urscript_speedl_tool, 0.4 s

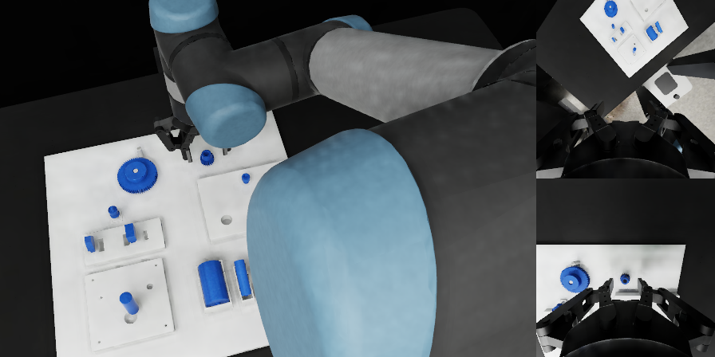R -92 712 473, 0 100 0, 97 0 25, 48. L -285 433 96, -2 100 0, 90 2 -44, 85. Camera 757, 1 86 51, 100 -1 0

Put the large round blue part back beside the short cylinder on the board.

speedl(in_tool([-0.001, 0.000, -0.001, 0.00, 0.00, 0.00]), a=5) # right
rq_move(112) # right
speedl(in_tool([0.000, 0.000, 0.000, 0.00, 0.00, 0.00]), a=5) # left
rq_move(0) # left
